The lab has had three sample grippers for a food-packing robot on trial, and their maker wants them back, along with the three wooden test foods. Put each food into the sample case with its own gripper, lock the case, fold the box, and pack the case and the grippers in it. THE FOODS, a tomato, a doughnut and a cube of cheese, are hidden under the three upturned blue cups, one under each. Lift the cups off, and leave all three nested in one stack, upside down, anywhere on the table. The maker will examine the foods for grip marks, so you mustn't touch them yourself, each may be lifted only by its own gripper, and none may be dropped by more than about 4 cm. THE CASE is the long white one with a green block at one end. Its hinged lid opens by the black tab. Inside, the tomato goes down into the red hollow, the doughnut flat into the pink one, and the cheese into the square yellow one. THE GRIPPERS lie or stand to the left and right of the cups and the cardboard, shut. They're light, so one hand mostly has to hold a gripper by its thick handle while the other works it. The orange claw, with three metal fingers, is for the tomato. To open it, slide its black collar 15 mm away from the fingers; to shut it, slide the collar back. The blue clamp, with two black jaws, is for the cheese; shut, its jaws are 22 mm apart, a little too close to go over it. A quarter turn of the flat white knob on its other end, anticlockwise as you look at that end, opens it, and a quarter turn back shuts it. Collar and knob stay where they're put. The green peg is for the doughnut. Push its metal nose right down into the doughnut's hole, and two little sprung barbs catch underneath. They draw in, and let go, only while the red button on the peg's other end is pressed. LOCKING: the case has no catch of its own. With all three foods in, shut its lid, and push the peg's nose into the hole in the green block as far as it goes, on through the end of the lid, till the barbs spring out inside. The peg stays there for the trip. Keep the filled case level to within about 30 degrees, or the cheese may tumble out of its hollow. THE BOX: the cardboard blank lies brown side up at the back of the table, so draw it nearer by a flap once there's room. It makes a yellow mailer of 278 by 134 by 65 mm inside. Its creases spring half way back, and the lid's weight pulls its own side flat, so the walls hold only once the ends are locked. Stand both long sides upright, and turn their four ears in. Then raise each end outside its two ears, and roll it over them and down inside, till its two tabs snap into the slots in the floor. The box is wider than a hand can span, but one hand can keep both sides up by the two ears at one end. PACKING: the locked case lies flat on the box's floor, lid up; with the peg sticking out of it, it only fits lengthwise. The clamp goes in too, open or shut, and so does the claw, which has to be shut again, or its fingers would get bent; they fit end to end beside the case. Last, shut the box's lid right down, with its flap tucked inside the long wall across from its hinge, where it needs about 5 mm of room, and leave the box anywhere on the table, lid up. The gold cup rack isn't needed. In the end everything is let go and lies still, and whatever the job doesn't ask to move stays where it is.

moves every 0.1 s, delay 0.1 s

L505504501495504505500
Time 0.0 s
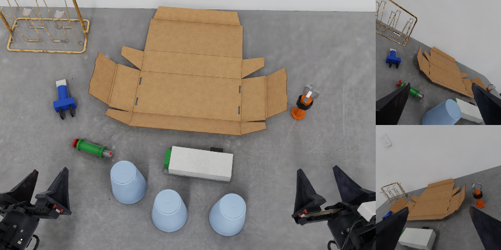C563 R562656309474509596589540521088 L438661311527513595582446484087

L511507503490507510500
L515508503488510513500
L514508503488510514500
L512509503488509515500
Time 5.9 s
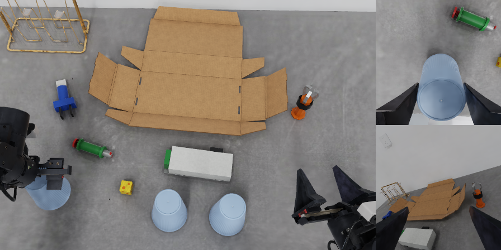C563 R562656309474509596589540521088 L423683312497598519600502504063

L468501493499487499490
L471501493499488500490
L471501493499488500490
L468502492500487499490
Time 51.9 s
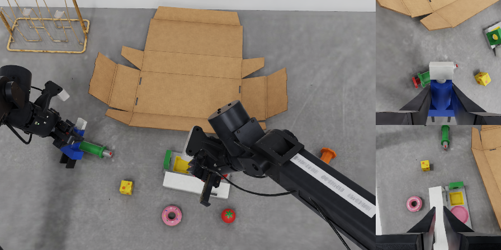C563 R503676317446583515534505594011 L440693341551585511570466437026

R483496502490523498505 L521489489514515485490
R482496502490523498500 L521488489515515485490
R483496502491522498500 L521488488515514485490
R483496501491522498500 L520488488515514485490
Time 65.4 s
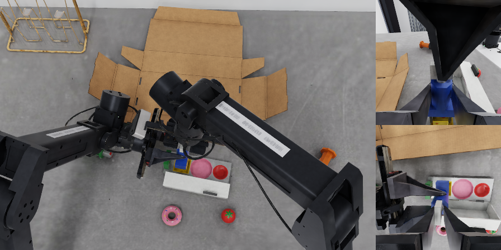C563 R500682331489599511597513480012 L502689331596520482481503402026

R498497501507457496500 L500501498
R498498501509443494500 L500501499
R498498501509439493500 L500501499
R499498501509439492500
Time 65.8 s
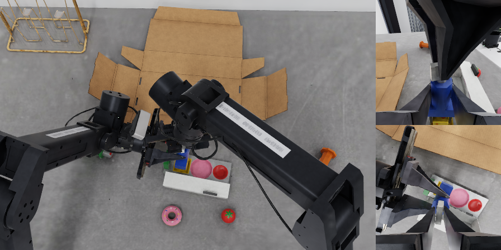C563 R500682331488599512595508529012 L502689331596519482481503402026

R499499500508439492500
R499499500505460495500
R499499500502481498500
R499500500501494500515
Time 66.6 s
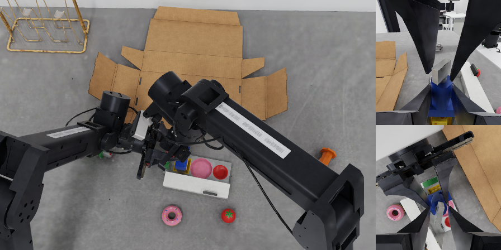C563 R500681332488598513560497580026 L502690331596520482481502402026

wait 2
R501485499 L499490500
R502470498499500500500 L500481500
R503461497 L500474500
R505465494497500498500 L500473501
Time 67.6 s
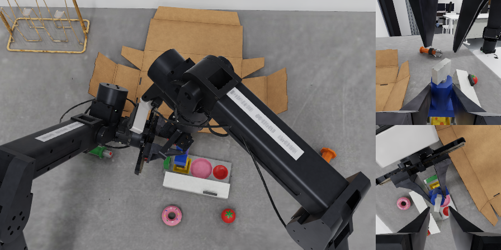C563 R500666331487598513560497580026 L502681331596520482481503402026

R500502499 L500497501
L500497501
L500497500
L500498500
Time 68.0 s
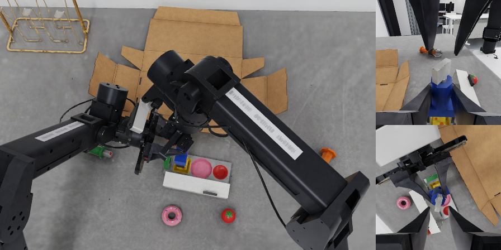C563 R501666331488598513560497580026 L502681331596520482481502402026

hold
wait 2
R511498501498505499500 L496490500498497503490
R522494502496510499500 L491480501496494506490
R533500502495515499500 L486483502493491509490
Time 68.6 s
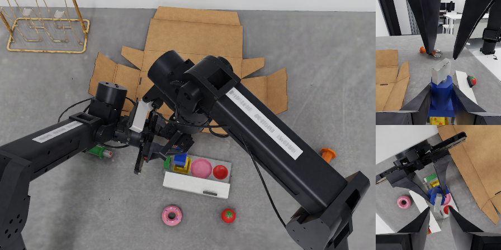C563 R502666331488599511562498578026 L502678331596521483483501402026

R538506502495518499500 L483494502490489511490
R532509505497514497500 L487501500491491508490
R527509505497514499506 L487504501491490509490
R529510503496515500506 L484504501490489511490
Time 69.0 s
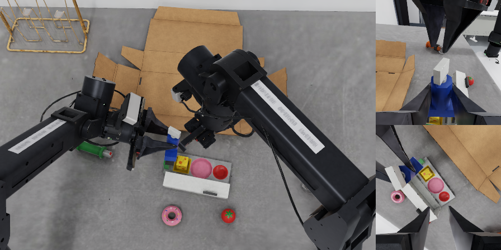C563 R514668332492599507576502565027 L497674331595530492494492401026

R525507502497513501500 L486503501492491509490
R526508503497513501500 L486504501492491510490
R528510502496515501500 L484504501491489511490
R525508503496513500500 L486502501493491509490
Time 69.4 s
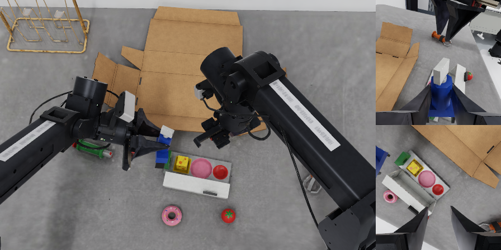C563 R524672332493600502586505551031 L492675331591541499507482402026

R526508503497513500505 L486502501492491509490
R529510501496514500505 L483504500491489510490
R525508501497512500500 L485503500493491509490
R526508502497513500500 L485503500493491509490
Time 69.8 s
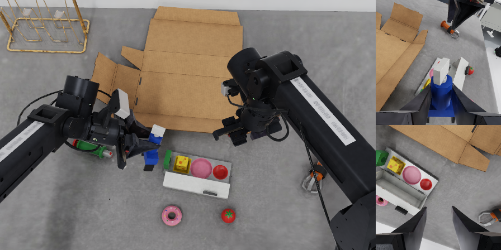C563 R534676332494600498593506536035 L487675331586550504519474405026

R529509502496515500500 L483505499491489510490
R526508502496513500500 L485503500493491509490
R526509502496513500505 L484504499493491509490
R529511501496514500505 L481506498492489510490
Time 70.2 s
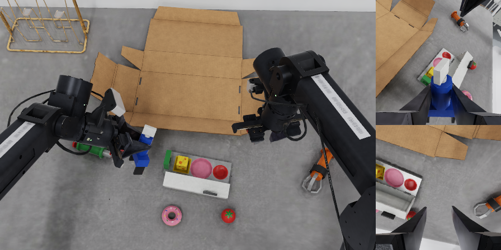C563 R545680333494600494598507518037 L481676331579561508534468411026

R526509502496512500500 L484505498494491509490
R526509502496513499500 L483506497493491509490
R529512501495515499500 L480506496492489511490
R525510500496513499500 L483505498493491509490
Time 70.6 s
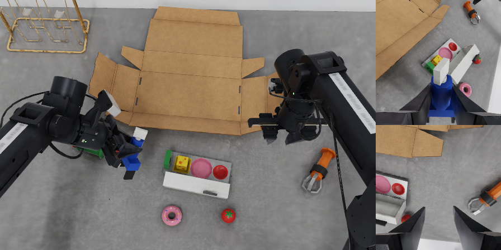C563 R555683334493599490600507500040 L475678329570570511547465419026

R526511501496513500500 L483506497493491509490
R529512501495514500500 L480508496492489510490
R527511501495512500500 L482507496493491509490
R527511500495513499505 L481507495493490510490
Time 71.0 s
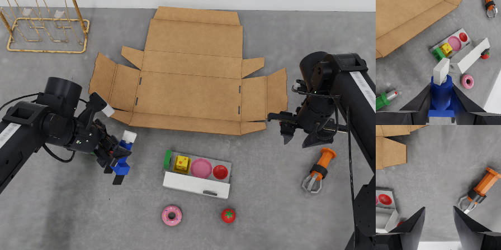C563 R566687335491599486598507482040 L469680328561579511560464429026

R529512500494514499505 L479508494492489511490
R526510500495512499500 L482507495494491509490
R527510500495513499500 L480508494493491509490
R529510500494515499500 L477509493492489511490
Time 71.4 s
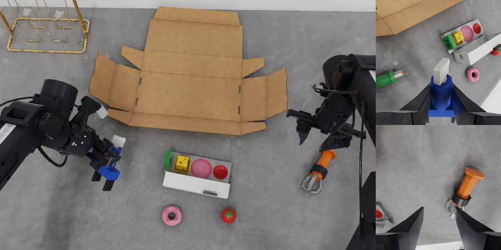C563 R576692336489598483594505466044 L463683326551586510571465439026

R526509499495513500500 L480509494493491510490
R526509498495513500500 L480509493493491510490
R529511500494514500500 L477511491492490511490
R525510499494512499500 L480510492493491509490
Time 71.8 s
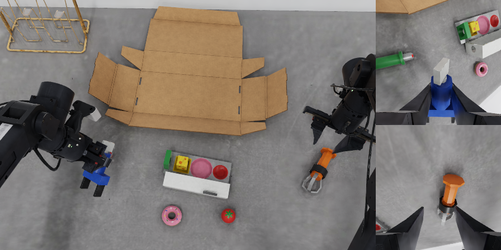C563 R586695337486597480587502450044 L456685323540591508581469450026

R513505497496506499500 L478512489492490510490
R501499497 L474515487490488512490
R499499497 L468518484488486515490
R500500497 L467519483488486515490
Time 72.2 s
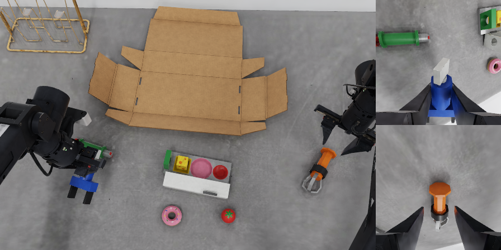C563 R590697337485596478582500443044 L448689320528596503590475465026

R500500497 L466520481488486515490
R500500497 L466520480488486515490
R501500497 L466521480487486515490
R501500498 L467520480488487515490
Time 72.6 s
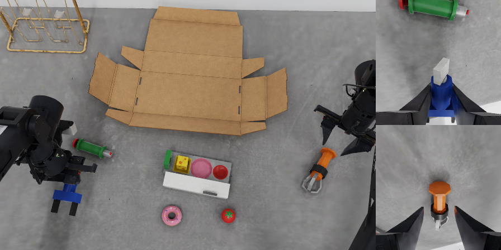C563 R590697337484596478582500443044 L437696314512599493598487484026

L477514486491492511490
L484515489494495508490
L487518491495496506490
L487519492496496506490
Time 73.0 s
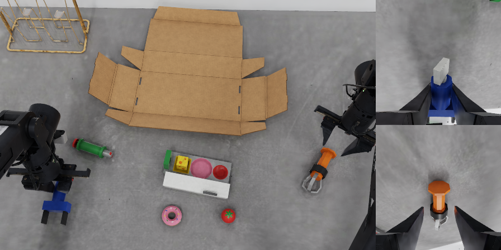C563 R590697336485596477582499443044 L430702310503599484600496494026

L489515495497497505490
L492513496498498504490
L494512496498499503490
L496511497498500503490
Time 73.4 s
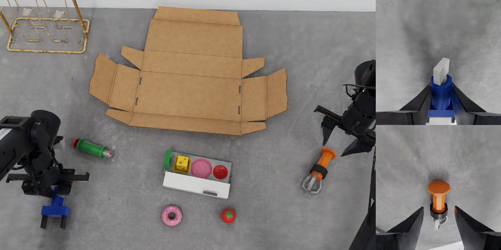C563 R590697336485596477582499443044 L428707309501598482600498498026

L496510497
L496509497
L496509496
L496509496
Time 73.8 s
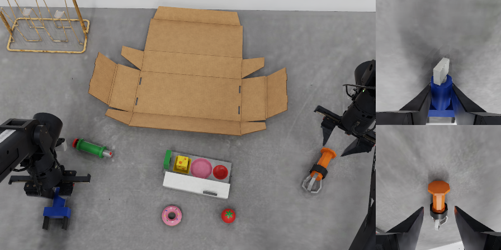C563 R590697336485596477582499443044 L428710309501598482600499498026

L495506496
L495503496
L496502496
L496502496
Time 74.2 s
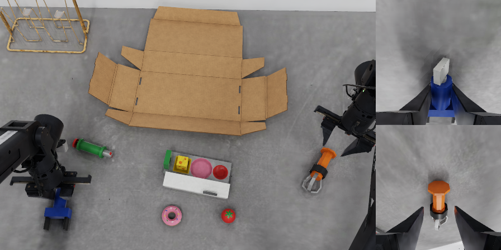C563 R590697336485596477582499443044 L428711309501598482600499498026

L496502496
L496502496
L497501496
L498500497
L499500498
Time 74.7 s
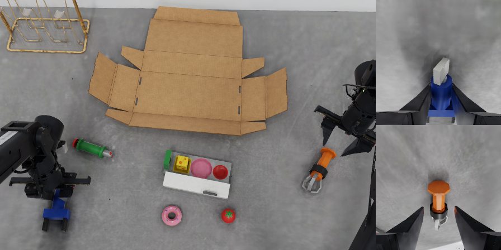C563 R590697336485596477582499443044 L427712309499598481600501498026

hold
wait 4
R498512497 L500500500500500500514
R496524494 L500500500500500500514
R496526496 L503485502502501499512
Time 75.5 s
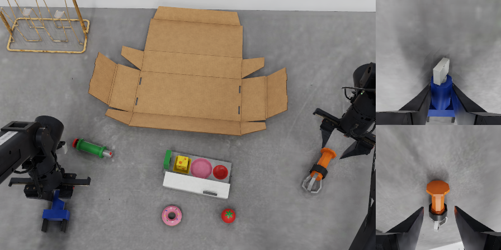C563 R590700334484596475582499443044 L427712308499598480600501498032

R496522500503500500500 L506471505503502498500
R496519500503500500500 L508463507504503498500
R497511501503501500460 L519474502508507495500
R498503504503501500460 L529483496512511493500
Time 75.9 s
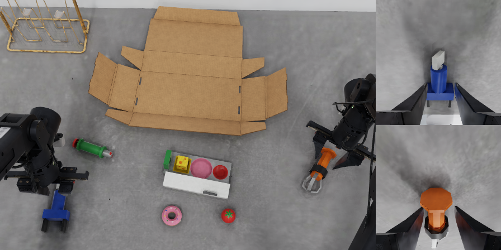C563 R589709332485596475582498443038 L428702309499599485600500495038

R497484503504499501469 L532491495513511491500
R496468501505497502478 L529495498512510492500
R495461500505496503478 L525496500511509493500
R489470495507491505478 L529495500513510492505
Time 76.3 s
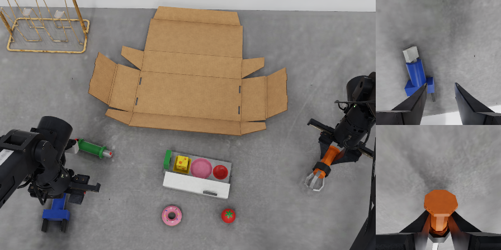C563 R588703332485596478583501445022 L438699306506600498598494482038

R484480491510486507490 L533494499515512491505
R481486491513483509490 L537493498517513490505
R482490494515483509490 L538492498517513490500
R482492495515483509490 L538492499517512490500
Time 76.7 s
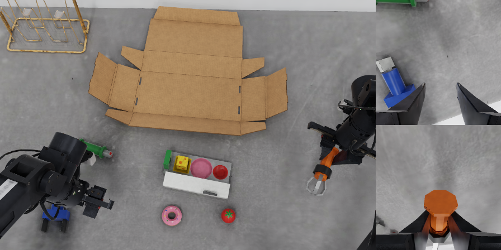C563 R584696328480597486590512459022 L450697304516598513593490465044

R481492495516482509490 L538491499517512489500
R481491495516482509490 L538490499517512489500
R481491495516482509490 L538489499517512490500
R481491496516483509490 L538489499517512490500
